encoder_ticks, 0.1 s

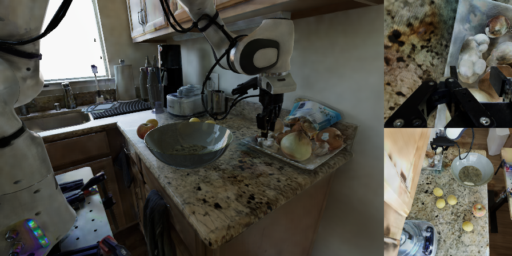R joints -21 29 10 -106 3 143 65, 672 -123 91, 16 8 -98, 97 17 18, 48. Camera 112 -474 348, 52 77 -36, 82 -57 -3
1804,2373,2167,845,2085,3675,2784,48

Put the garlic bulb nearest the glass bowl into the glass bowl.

1807,2385,2165,858,2083,3674,2789,47
